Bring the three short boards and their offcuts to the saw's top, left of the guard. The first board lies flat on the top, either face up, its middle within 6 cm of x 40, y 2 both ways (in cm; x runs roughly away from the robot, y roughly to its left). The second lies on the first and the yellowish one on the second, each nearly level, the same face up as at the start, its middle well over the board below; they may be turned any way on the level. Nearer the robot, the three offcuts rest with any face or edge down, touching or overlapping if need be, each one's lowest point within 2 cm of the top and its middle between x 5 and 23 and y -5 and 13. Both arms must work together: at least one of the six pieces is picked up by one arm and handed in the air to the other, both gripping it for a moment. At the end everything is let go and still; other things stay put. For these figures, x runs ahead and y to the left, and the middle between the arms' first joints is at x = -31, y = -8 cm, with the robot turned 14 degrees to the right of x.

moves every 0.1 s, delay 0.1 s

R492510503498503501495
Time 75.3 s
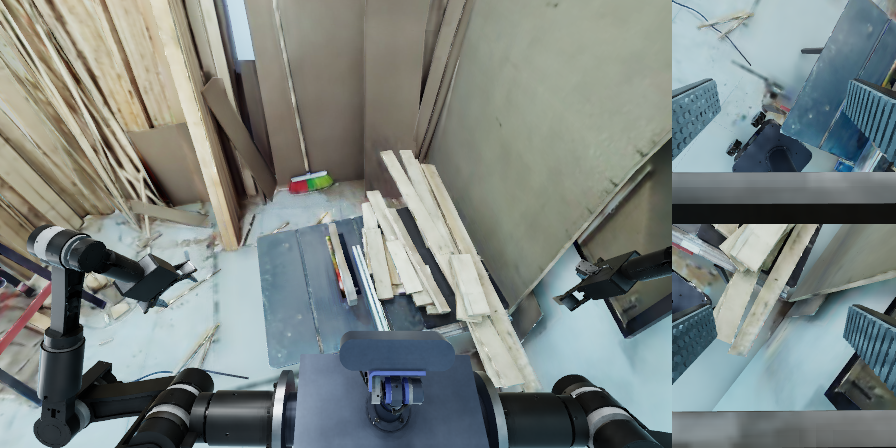C551 R647704358499595532577480560086 L397705362502595531574478564085

R483520507497506501495
R473532511495509501491
R466540513494511501494
R463544513493511501490
R463545513492512502494
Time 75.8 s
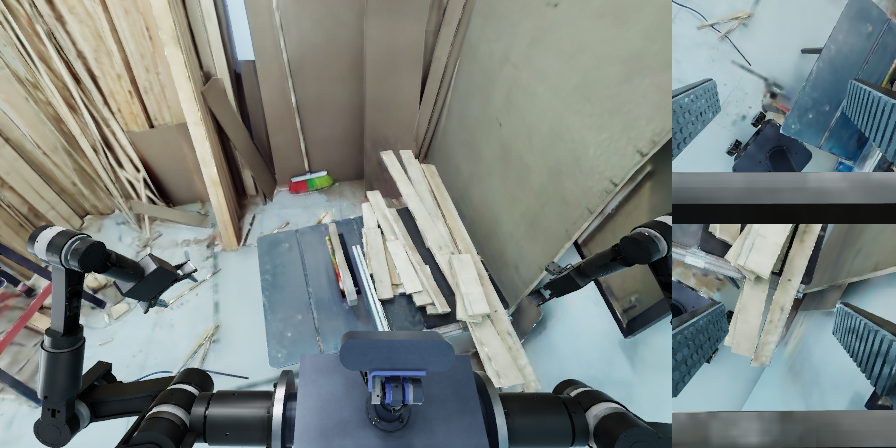C551 R633721364502597523589488544072 L397705362502595531574478564085

R463545514492512502490
R462546514493512502494
R465550511492512502489
R469552509492512502494
R476554506492512502489
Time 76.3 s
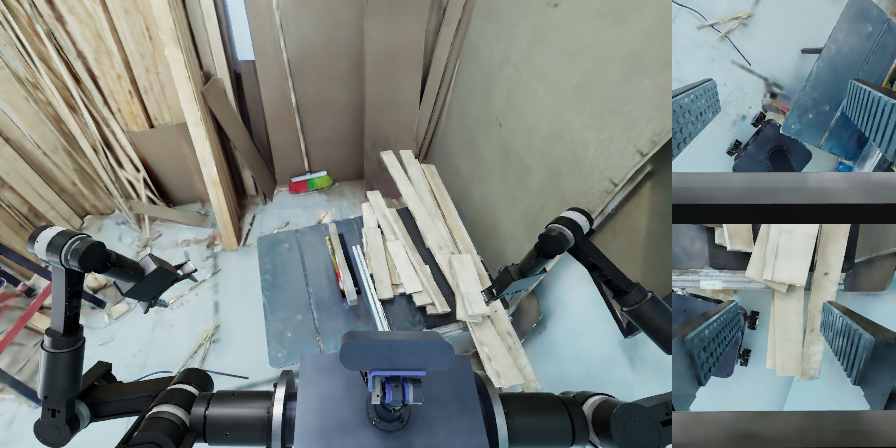C551 R615746371502600509598496519054 L397705362502595531574478564085

R483555502492512503494
R489542500495509502493
R495530499496506501500
R498515499498503501500
R498504498
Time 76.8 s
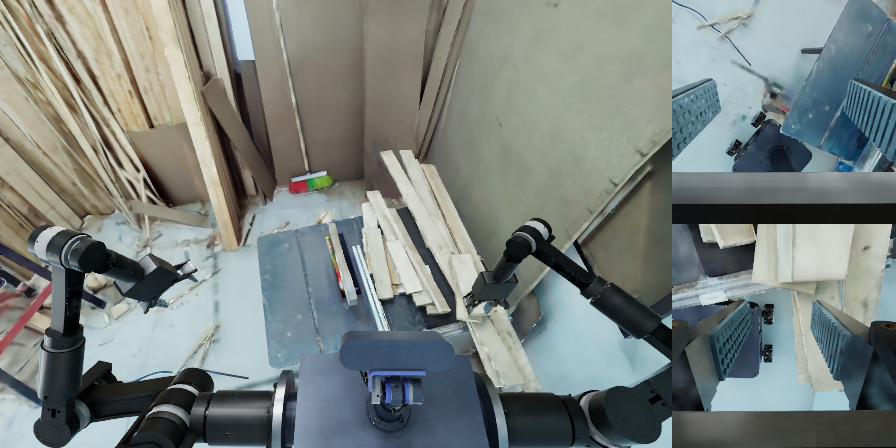C551 R611765372500600499600500503045 L397705362502595531574478564085

R498500499
R498500499
R498500499
R498500499
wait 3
R501512500
R503524501500499500500
R503531500
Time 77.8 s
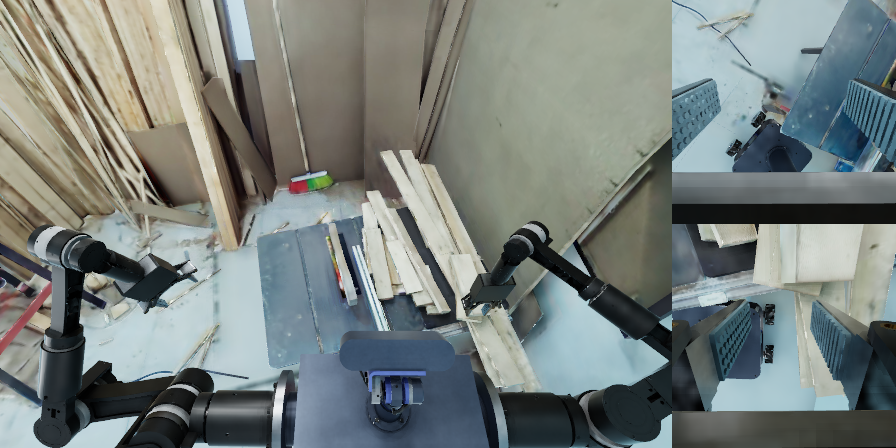C551 R610770372500600500600500504045 L397705362502595531574478564085

R502535499500499499500
R501528499
R501520500
R500512506
R500507510
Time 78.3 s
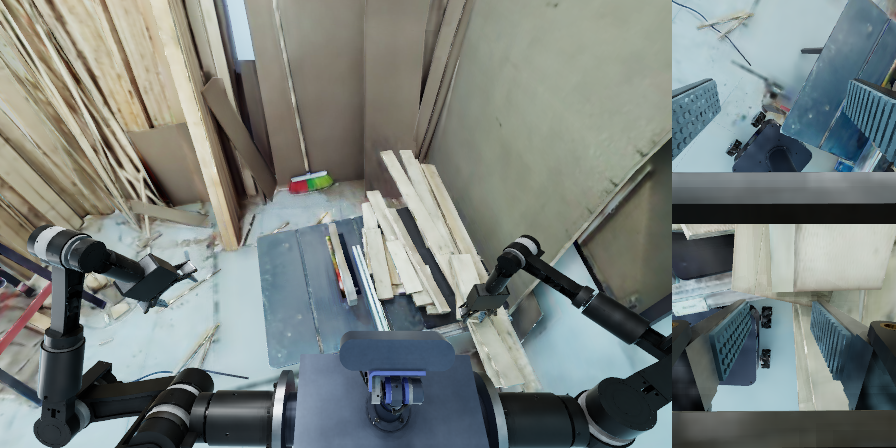C551 R611783373501600500600499504045 L397705362502595531574478564085

R499503511
R499501512
R500500512
R500500512
R499499506500500500461
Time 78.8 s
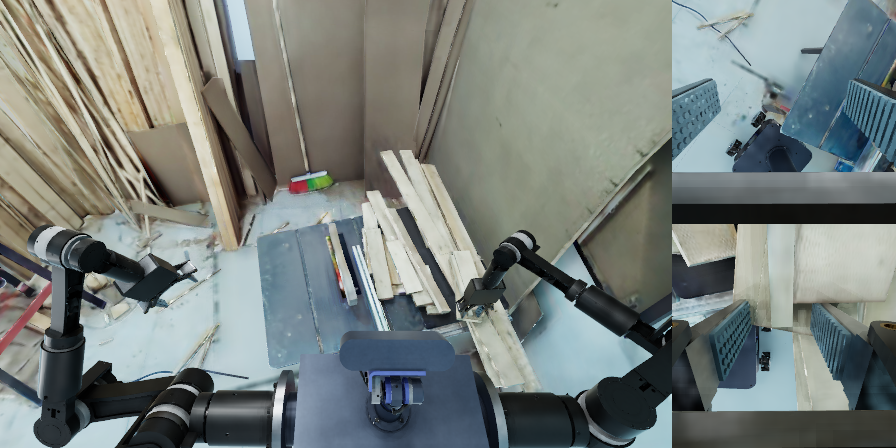C551 R611784379501600500600499504045 L397705362502595531574478564085

R499499501500500500461
R500500500500500500474
R500500500500500500494
R500500500500500500494
R500500500500500500494
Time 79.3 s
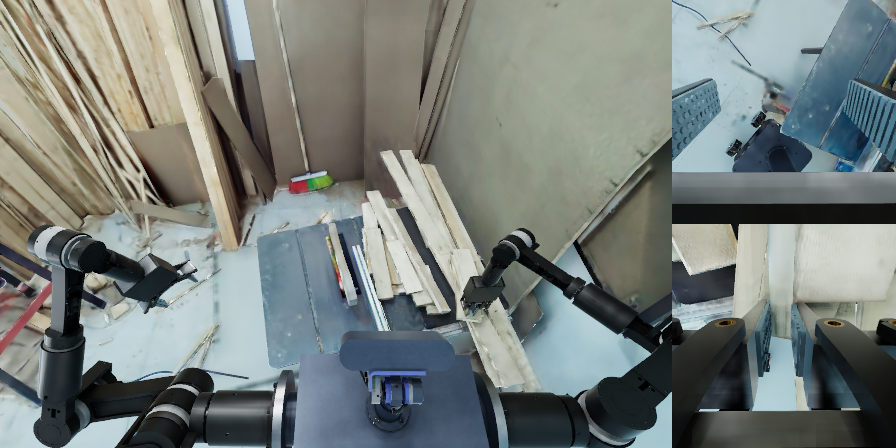C551 R611784380501600500600499504013 L397705362502595531574478564085

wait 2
R500487500 L512503505499497499500
R500473500 L525506510498494498500
R493461500500492500490 L540509516496492498492
R486454500500484500490 L551512520495490497492
R478460501500479501490 L556514520494490497489
R472469500500476501490 L556514519494490497495
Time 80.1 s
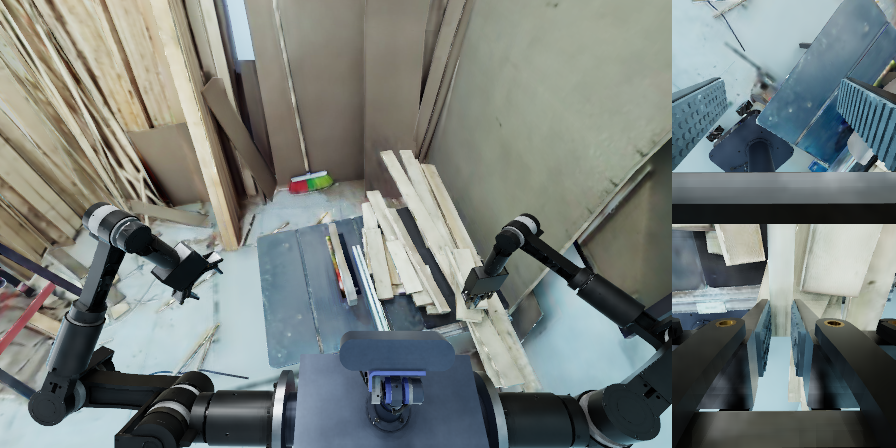C551 R606765380500600500597500525013 L418710372503597524559479578075

R467476499500475500490 L558515516494489496494
R465481499500475500490 L558516512494489496495
R462486499500475500490 L560518509494489497492
R461490499500475500490 L560518506495489497495
R458494498500475500490 L559518502495490496492
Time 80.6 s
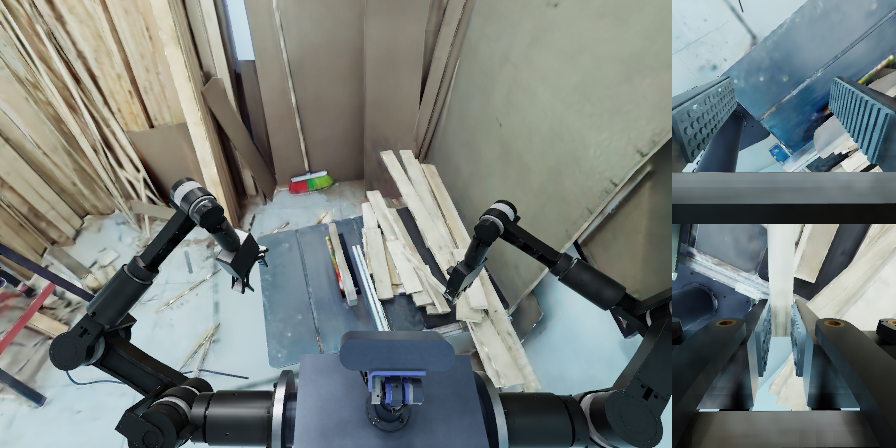C551 R587755378500600500574500568013 L449719379506599515537484592065

R457497498500475500490 L559519499494489496495
R457498498500475500490 L558520496494489496492
R456499498500475500490 L559521492494489496495
R454500498500475500490 L558521489494489496492
R454500497500475500490 L558522487494489497500
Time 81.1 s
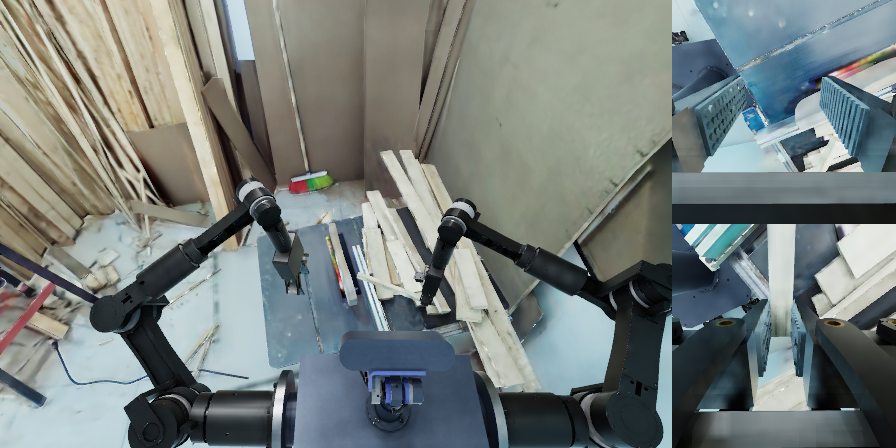C551 R564754377500600499534500594013 L480729378512599507513492599055

R455500497500475500490 L556521486495489497493
R456500498500476500490 L554521486495490496500
R465500498500482501490 L542516489496493497495
R476500498500488500490 L530511492497495498500
R488500499500494500490 L515506496
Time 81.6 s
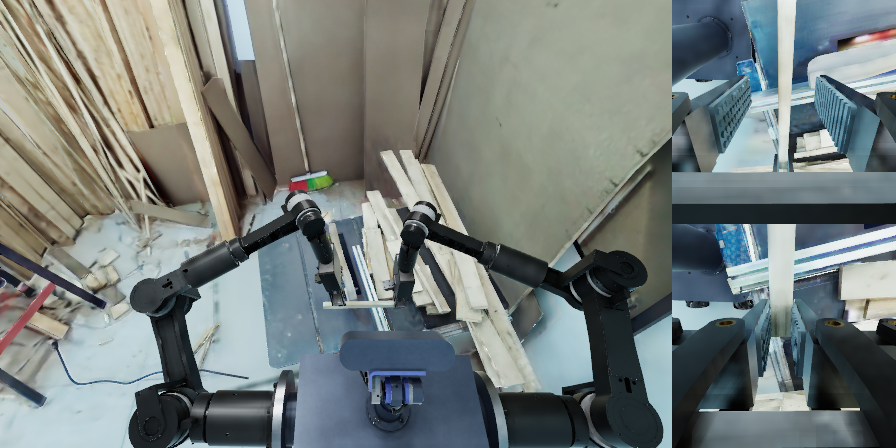C551 R544754375500600499496501600013 L505738373518598501495500600047

R496500499 L504502498
hold
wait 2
L499510501
L498519501501500501500
L498526500
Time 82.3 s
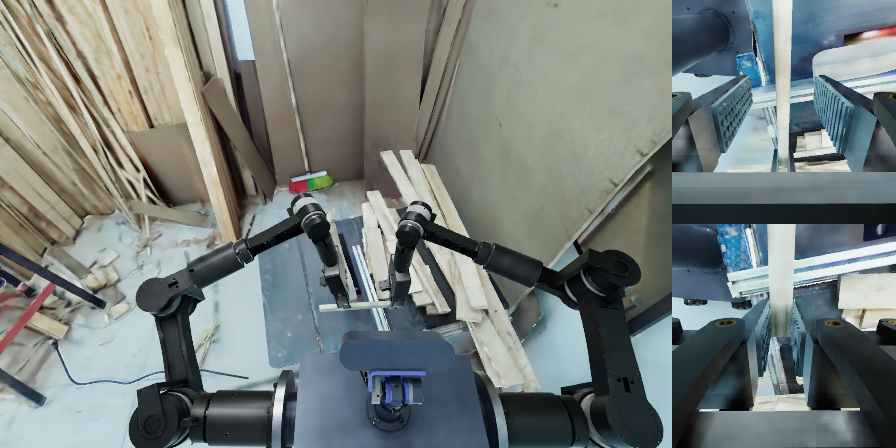C551 R543754375500600499495501600013 L506743373518598501495500600047

L499530500
L499525500500500500494
L500517500500500500494
L500509500500499500462
L500502500500500500466
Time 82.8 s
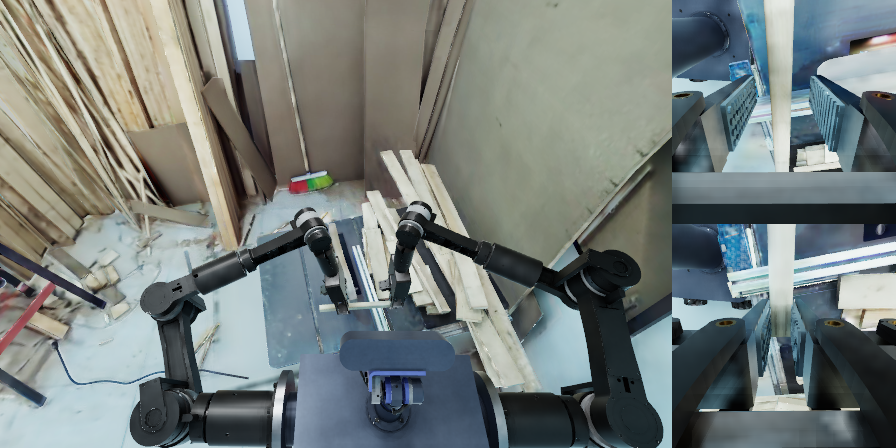C551 R543754375500600499495501600013 L506754373517598501494500600029

L500500500500500500478
L500500500500500500493
L500500500500500500493
L500500500500500500493
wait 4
R500500500500500500522
R500500500500500500522
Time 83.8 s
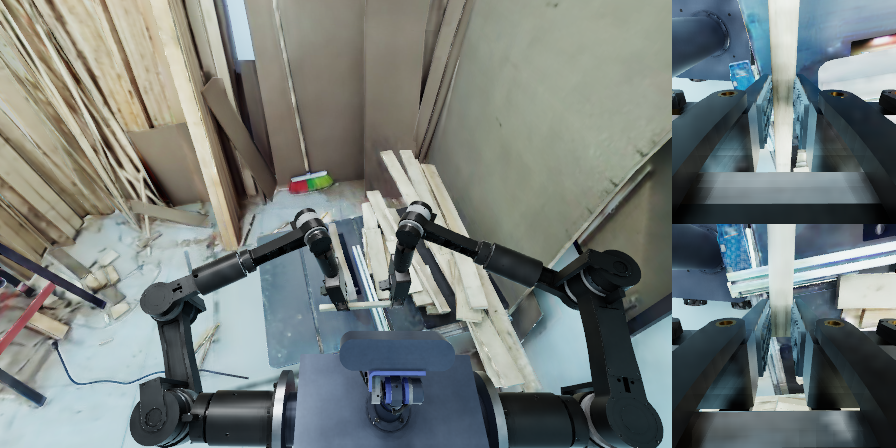C551 R543754375500600499494501600015 L505754373517598501495500600014

R500500500500500500519
R500500501500501500505
hold
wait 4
R509490500 L486500503500499500490
R518480500 L472500506500497500490
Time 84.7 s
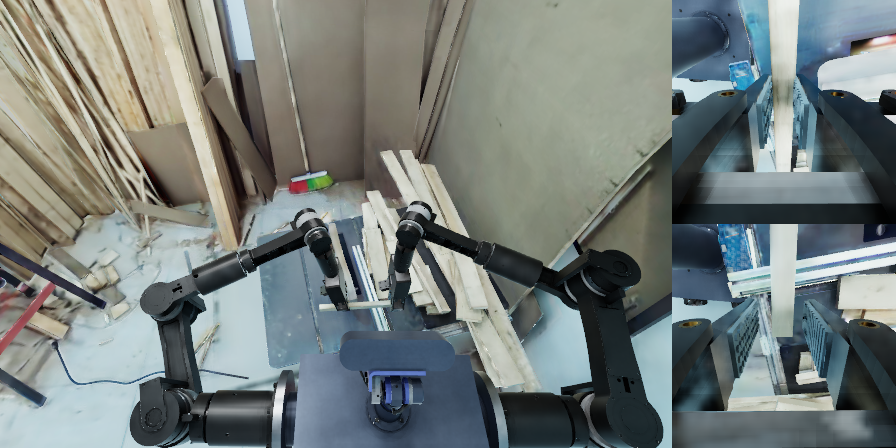C551 R544753375500600499495501600033 L504753374518598502494499600014

R533482505501509500506 L456500511500495500490
R546486509501517500506 L444500514500495500490
R548496511500522500511 L438501516499494500490
R545504512500525500509 L437501516499493500490
R542507511500525500512 L440508517500493499490
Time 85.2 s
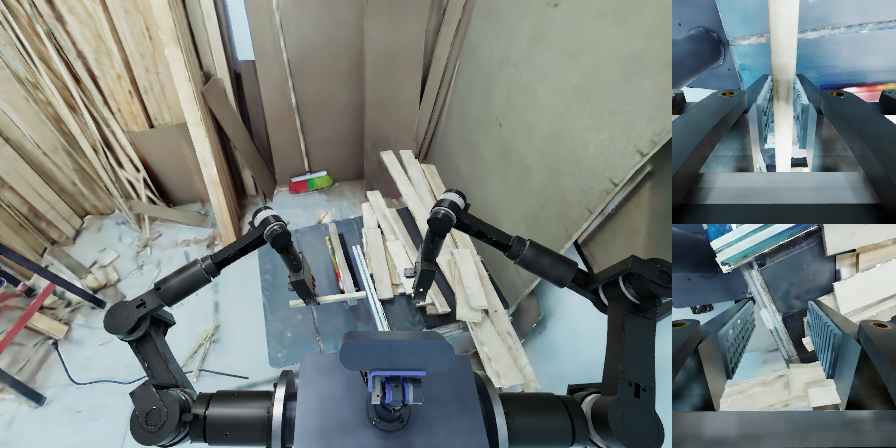C551 R565748380499600500526500596043 L475754379517598503485500599014

R542507511500525500508 L443515519500494499490
R542507511500525500511 L453532520500495500490
R541507511500524500508 L466545521500496500490
R542507511499525500512 L481554519
R542507510499525500509 L494557516
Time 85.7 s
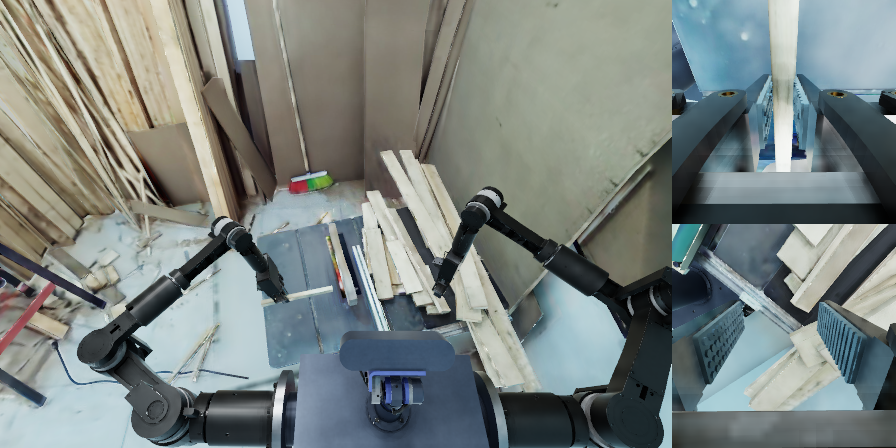C551 R586751387500600500568500573057 L453772390518598505477500597014

R541508510500524500512 L499554512
R542508511500525500509 L500551507
R542510511500525500512 L500542503
R541513511500525500509 L500534501
R538518509500524500512 L500523500
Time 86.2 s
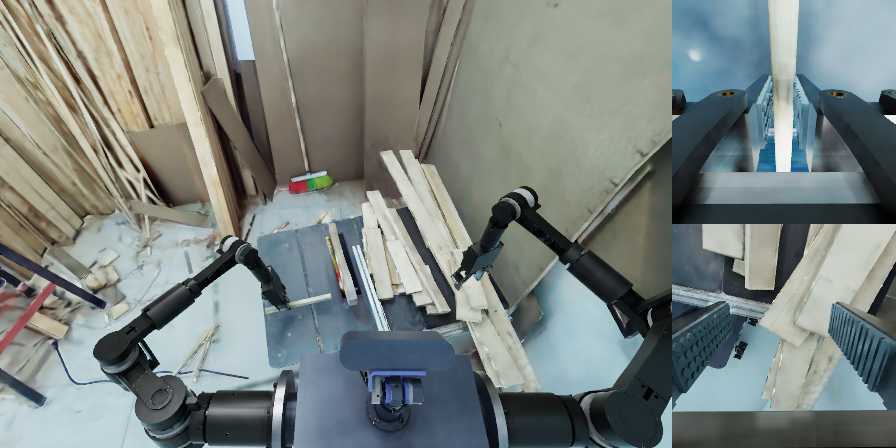C551 R608756393500600500594500534073 L453797394518598504477500597014

R534521508500523500509 L500513500
R525518505500518500509 L500509500
R517514503500512500505 L500509500
R508507502500506500500 L500505500
R501502500
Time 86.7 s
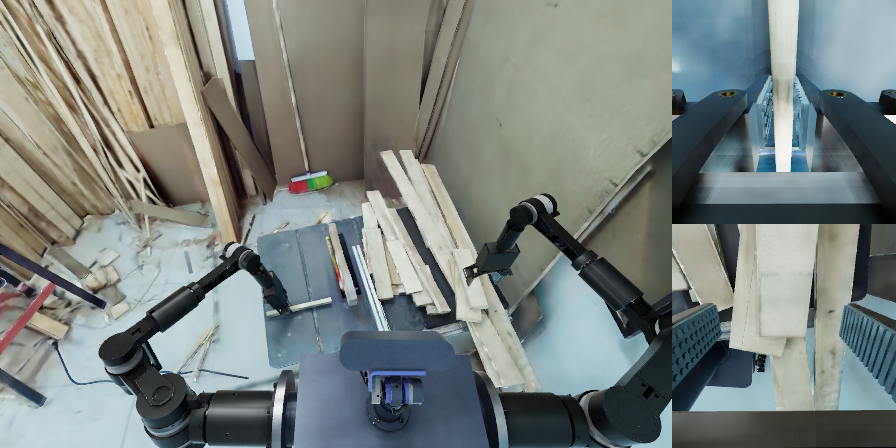C551 R620764396500600500600500505082 L453802394518598504477500597014

hold
hold
R501510501 L500500500500500500519
R501520502 L500500500500500500519
R500531501499501499500 L500500500500500500517
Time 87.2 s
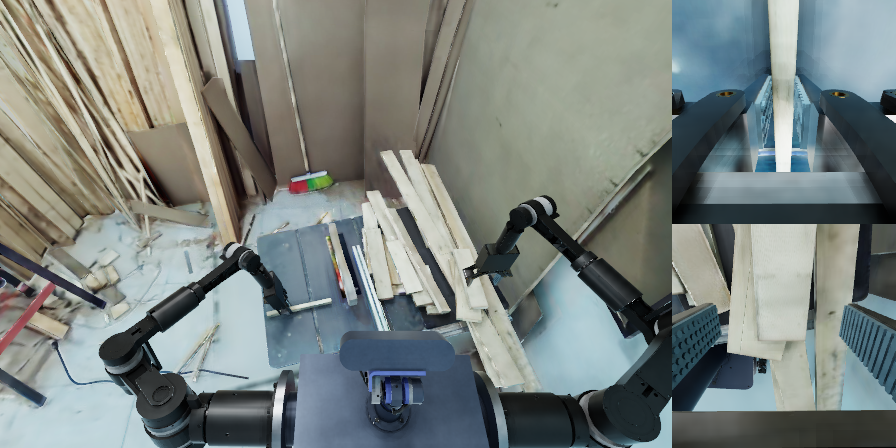C551 R620768397500600500600500505082 L453802394518598504477500597027

R500537501 L500500500500500500506
R500531501 L500490500
R500523499 L500480500
R500517499500500500496 L501469500
R500513500 L500463500
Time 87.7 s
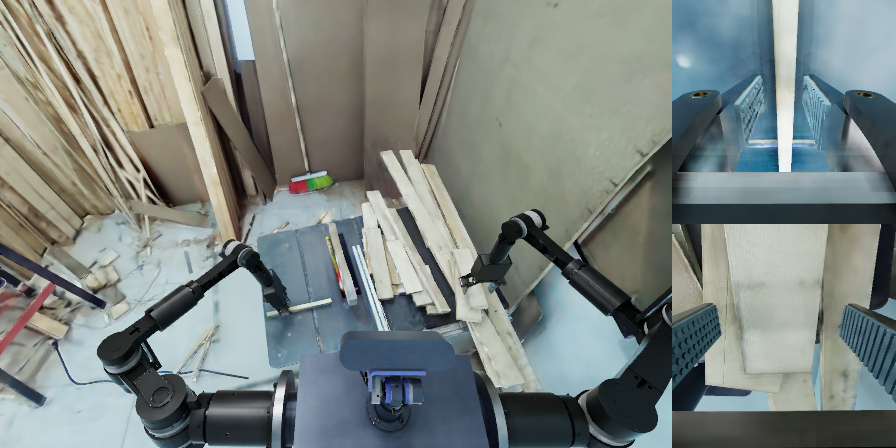C551 R621783397501600500600499503082 L453795393518598504478500598031

R500507500500500500466 L500465501
R500502499500500500469 L500469501
R500500500500500500481 L500483500
R500500500500500500489 L500496500
R500500500500500500489
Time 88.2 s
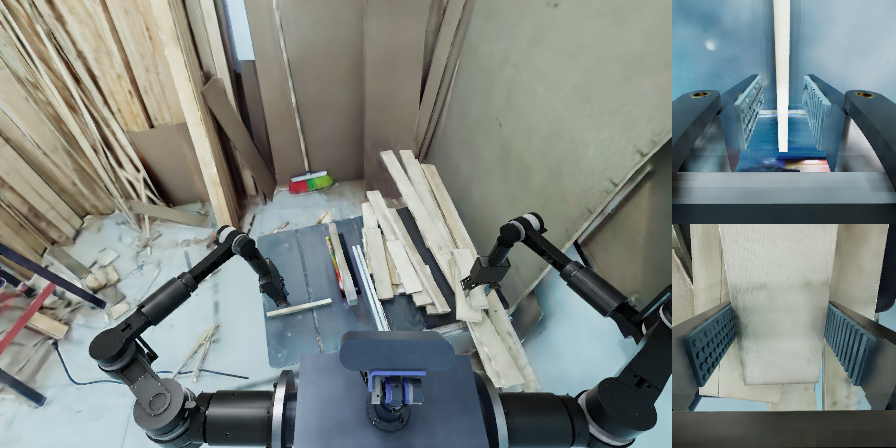C551 R621785397501600500600499503060 L453783394518598504478500598031

R500500500500500500489
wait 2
R500487500 L502493499
R500473500 L504486498
R490460499500492500490 L508477497500501500509
R480451496500485500490 L510470495500502500509
R470457494500480500490 L512467494500503500513
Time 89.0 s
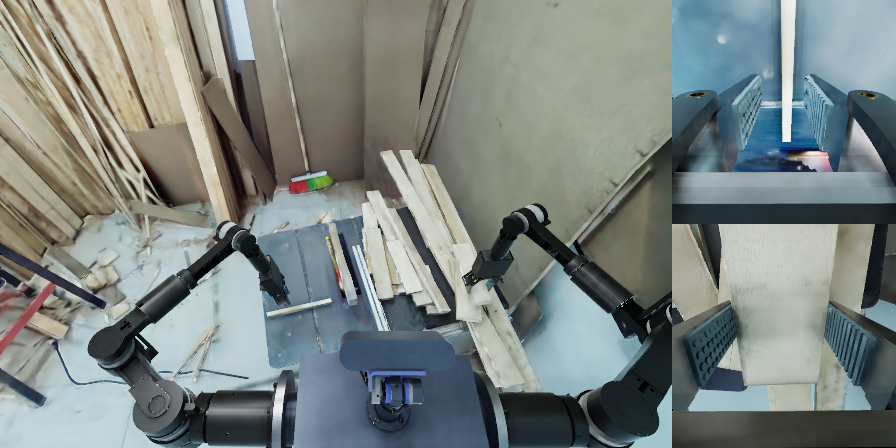C551 R617770396501600499599499514060 L456774392518598503479500598036

R460466493500476501490 L514465494500503500509
R455475491500475501490 L518464492500503500512
R452481490501475500490 L520465491500503500509
R449488489501474500490 L522467490501503500513
R447492488500474500490 L524470489500503501510
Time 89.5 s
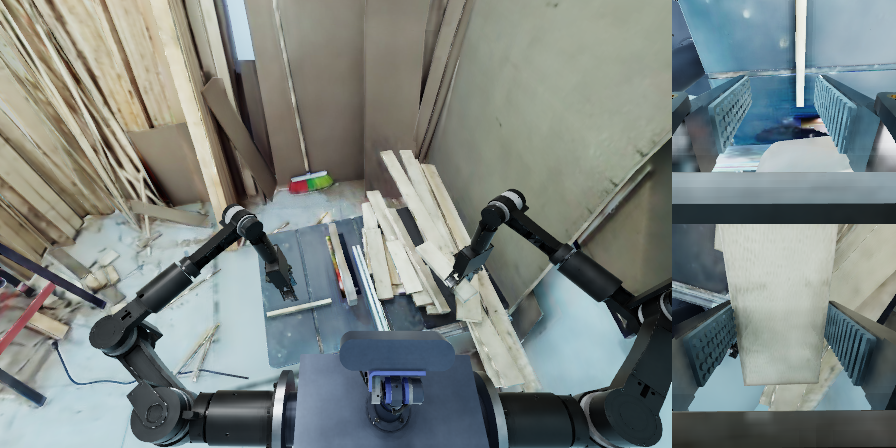C551 R593757390500600500581500559060 L465755388518598503484500599051

R446496488500475500490 L527473487500503500514
R444499487500474500490 L530475486500504500510
R445500488500474500490 L531480485500504500513
R445500488500475500490 L533483484501503500510
R444499487500475500490 L534486483500503500513
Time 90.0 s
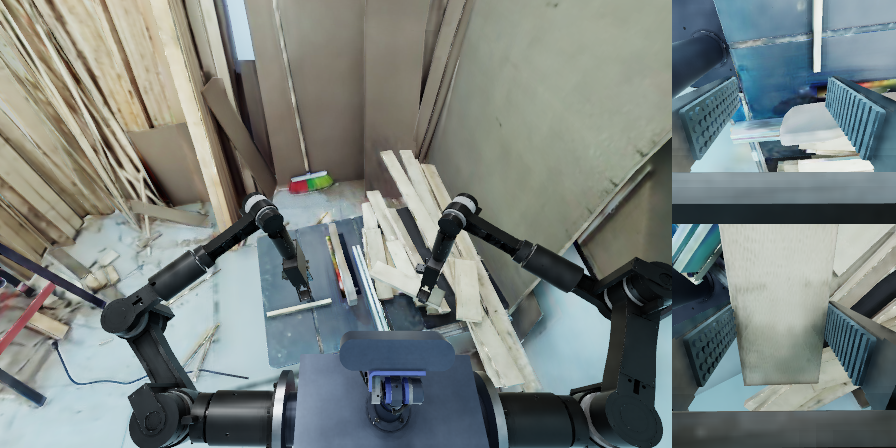C551 R565756383500600500544500590060 L482743381518598501489501599068

R444500487500474500490 L536490483500504500510
R445500487500475500490 L532494484500503500511
R445500487500476500490 L528496485500502501508
R457500490500482500490 L521498490500502501508
R469500492500487500490 L515500493500502500506
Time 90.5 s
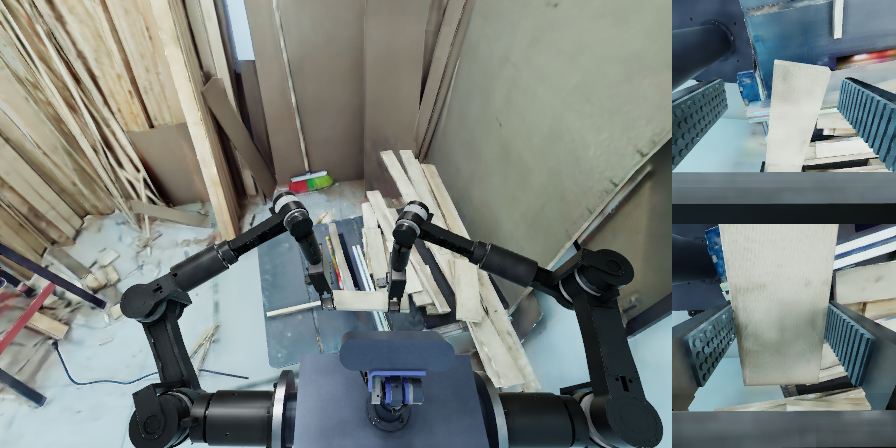C551 R537756375500600500501500600060 L498740373517599500494501600080

R484500495500493500490 L508500496
R496500499 L502500499
R500500500
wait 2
L500510500
L500520500501499500500
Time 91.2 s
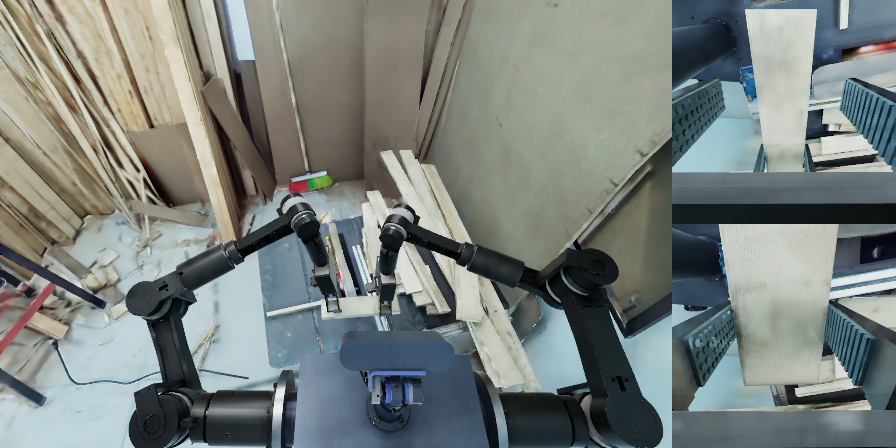C551 R533756374500600500495500600060 L500741373517598500495500600081

L499528499
L499533499500499499500
L499526500500499499496
L499518500
L500510500500500500467
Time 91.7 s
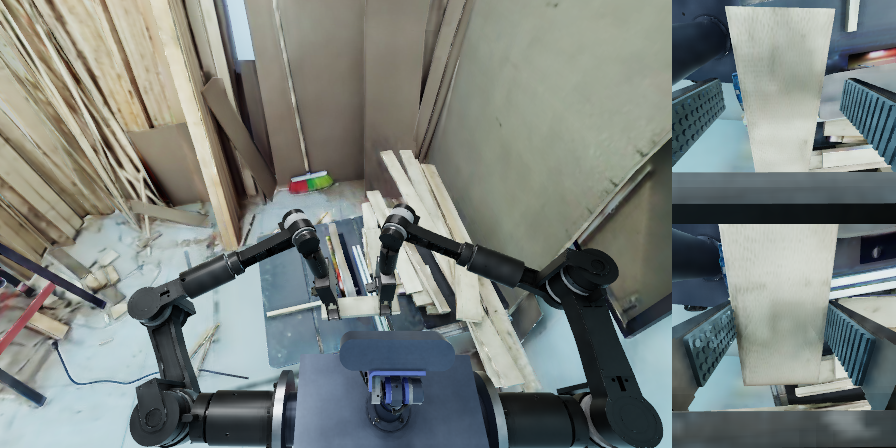C551 R533756374500600500495500600060 L499754372518598502493500600079

L500502500500500500468
L500500500500500500479
L500500500500500500489
L500500500500500500489
L500500500500500500489
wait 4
R500500500500500500522
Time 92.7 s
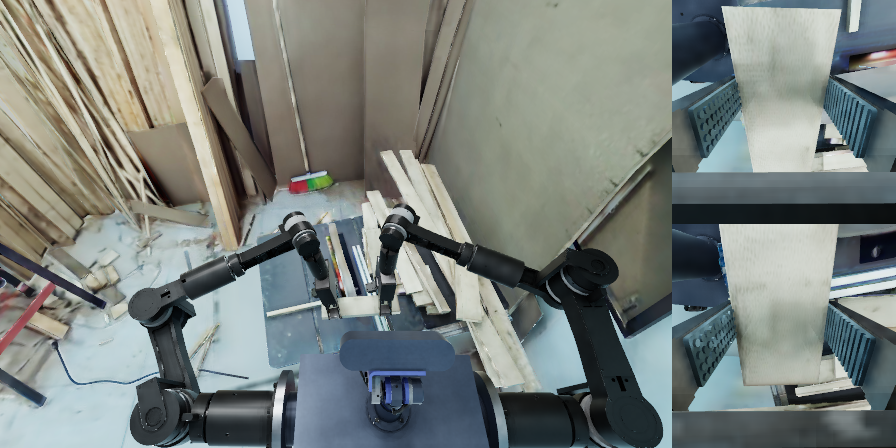C551 R533756375500600500495500600060 L499755372518598501493500600060

R500500500500500500522
R500500500500500500519
R500499500500500500506
hold
hold
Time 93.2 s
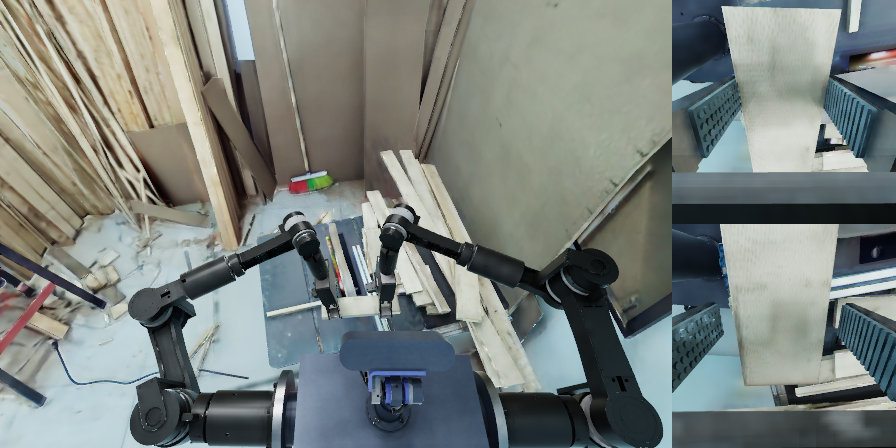C551 R533756374500600500495500600080 L499755372518598501493500600060

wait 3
R509490500 L489500510500494500490
R518481501 L478500520500488500490
R533483500500510500500 L465500531500481500490
R545487498500519500500 L456500538499475500490
R545497497500522500500 L451500541499473500490
R540505497500524500500 L452500541500473500490
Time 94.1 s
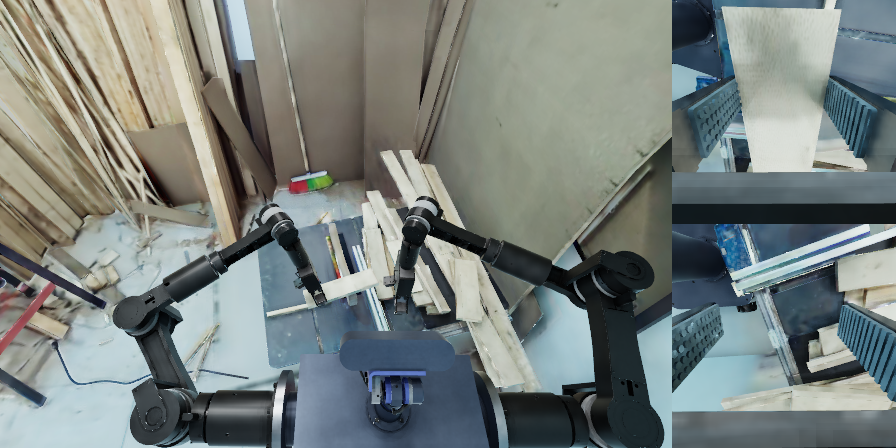C551 R550749374500600500518500598080 L480755388517598507457501590060

R539507496500525500500 L452501542500473501490
R538508496500525500500 L452503542500474501490
R537508497500525500500 L457512543500477500490
R538508496500525500500 L461520545500479500490
R538507496500525500500 L470533543500485500490
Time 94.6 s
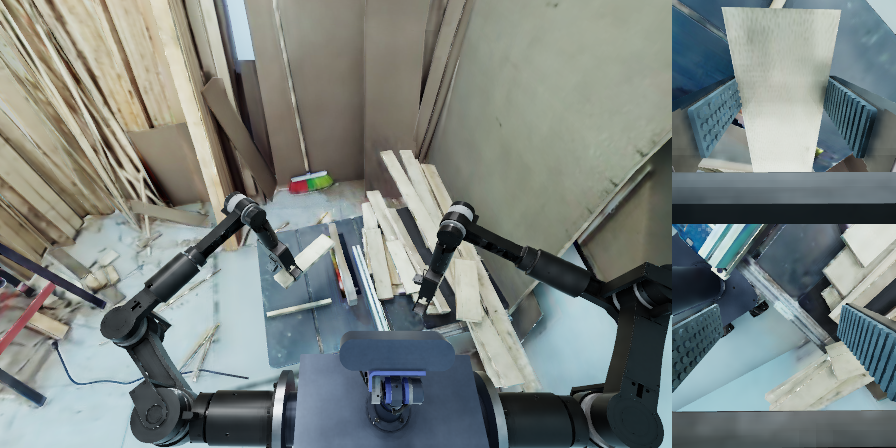C551 R570753372500600500562500579080 L455759411511598514420500560060

R538507497500525500500 L479542542500490500490
R537508496500525500500 L488549537500495500490
R537508496500525500500 L494552533
R538509496500525500500 L498552524
R538509496500524500500 L500549517
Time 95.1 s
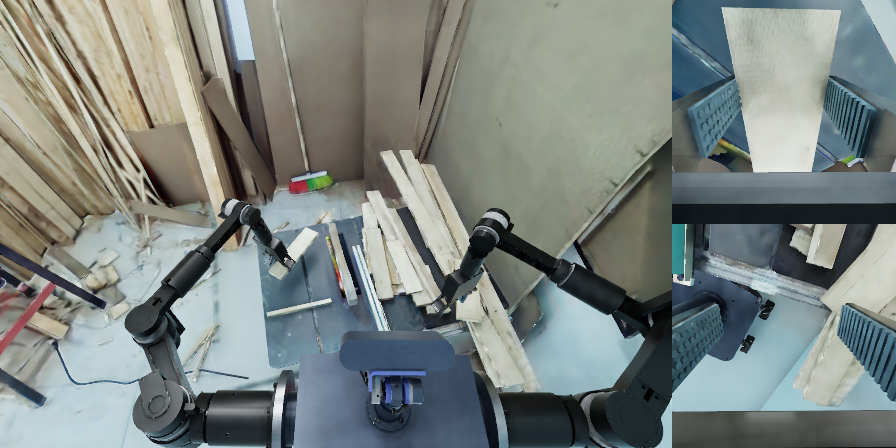C551 R590757371500600500591500541080 L447785430509598515415500553060

R537512496499524500496 L500542510
R536514496499525500500 L500536505
R534517496500525500500 L501524502
R531520496500524500500 L501513500
R523517497500518500500 L500510499
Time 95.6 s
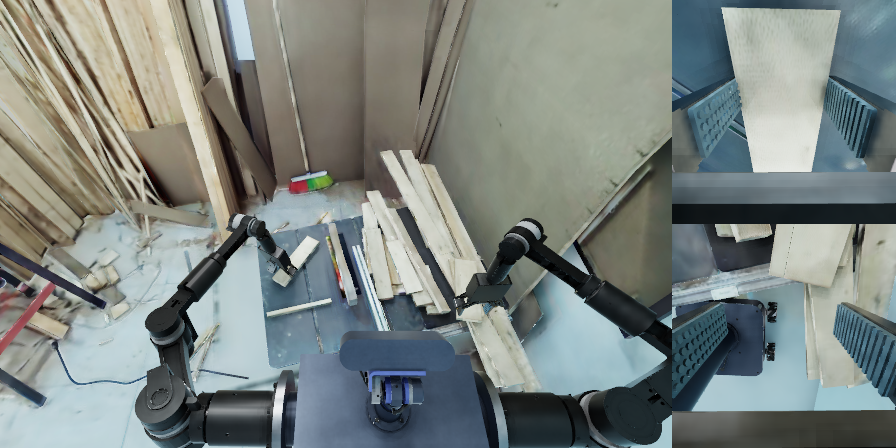C551 R609765370500600500600500495076 L447802432510599514415501553060

R515513498500512500500 L500509500
R507507499500506500500 L500504501
R502502500
hold
hold
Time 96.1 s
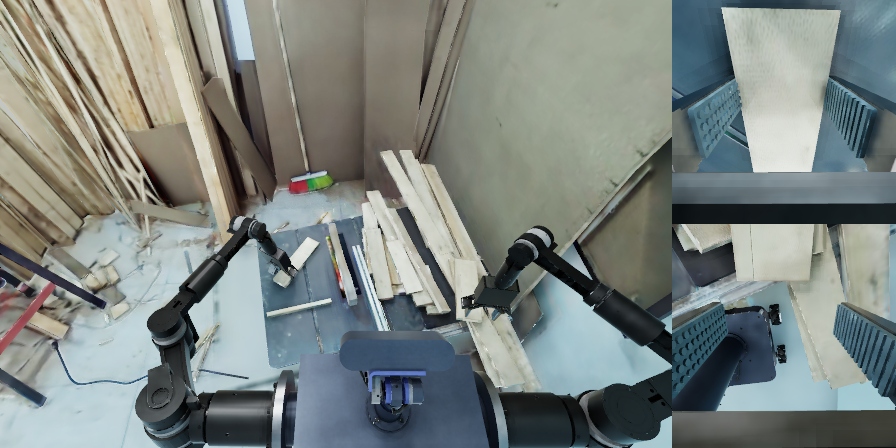C551 R613769369500600500599500484076 L447803433510598515415500553060

R500513500 L500500500500500500519
R500526499 L500500500500500500519
R500536499 L500500500500500500517
R500542499 L500500500500500500506
R500532499 L500490500
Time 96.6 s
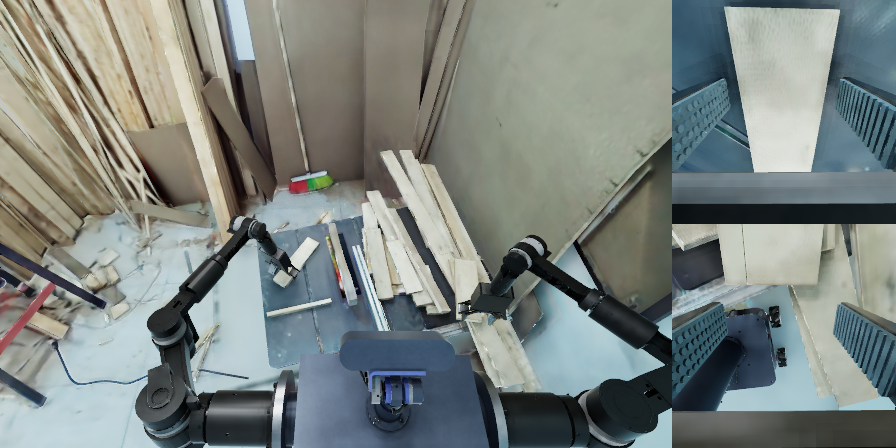C551 R613783369500600500599500483076 L447803433510598515415500553076

R500523499 L500480500
R501513505 L501470500
R502509509 L500462500
R502504512 L500465501
R502501512 L500468501
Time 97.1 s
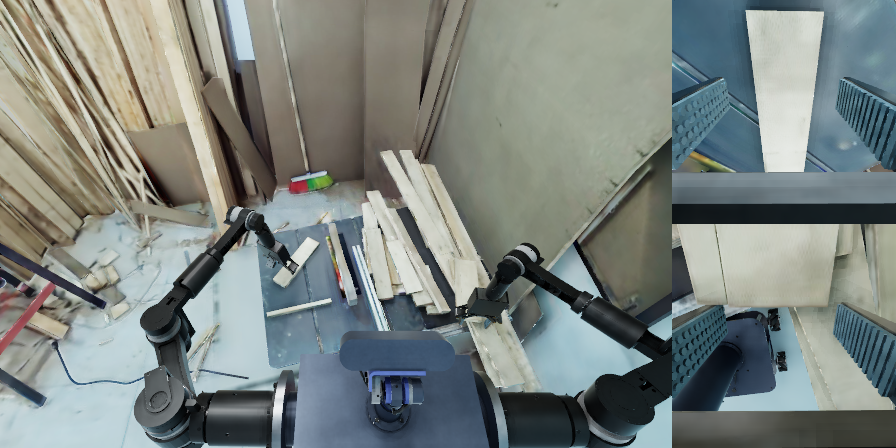C551 R614790373500600500599500483076 L447789433509598515416500554076

R502500512 L500482500
R502500512 L500496500
R501497507500501499494
R500495502500501499494
R500497500500500500474
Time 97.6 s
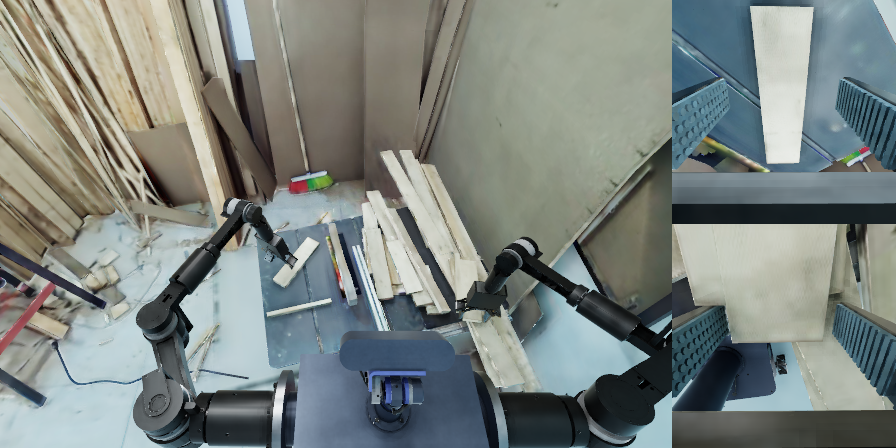C551 R615789377501600500598499482069 L447783433510598515416500554076

R500500500500500500479
R500500500500500500488
R500500500500500500489
R500500500500500500489
R500500500500500500489
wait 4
R500486500 L503491497500502500500
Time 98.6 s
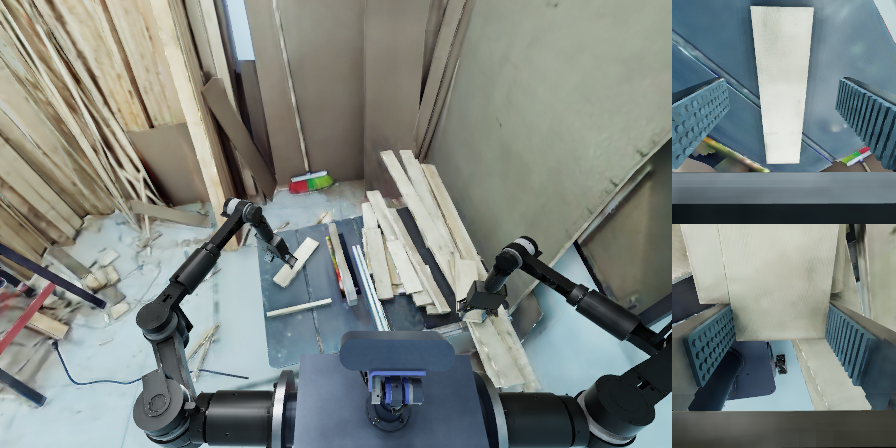C551 R614789377501600500598499482060 L447783433510598515416500554076

R500473500 L505483493500504500500
R494461501500491500490 L508473489500508500500
R488453501500483500490 L511465486500510500500
R482458501501479500490 L514460483500511500500
R477466501501476500490 L515460481500513500500
